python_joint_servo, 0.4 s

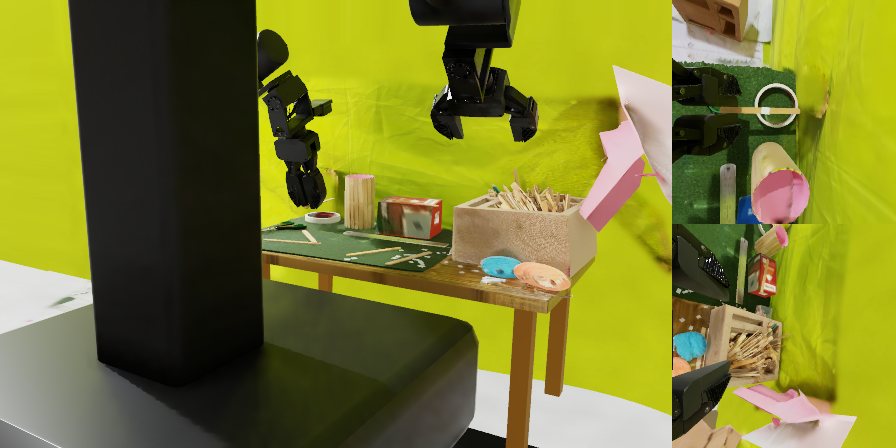R joints 47 -12 2 -118 -8 10 0, 268 -229 218, 80 12 -58, 14 -99 -1, 82. L joints -12 22 -30 -71 54 43 29, 389 212 55, 32 1 -95, 3 -100 -1, 9. Camera -768 -576 310, 83 52 -21, 53 -85 0
right.servo_j([0.824, -0.207, 0.030, -2.061, -0.131, 0.183, 0.005])
right.gripper.move(0.082)
left.servo_j([-0.215, 0.381, -0.531, -1.247, 0.940, 0.756, 0.508])
left.gripper.move(0.009)

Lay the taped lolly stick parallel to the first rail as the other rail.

left.servo_j([-0.047, 0.420, -0.579, -1.466, 0.933, 0.760, 0.575])
left.gripper.move(0.000)
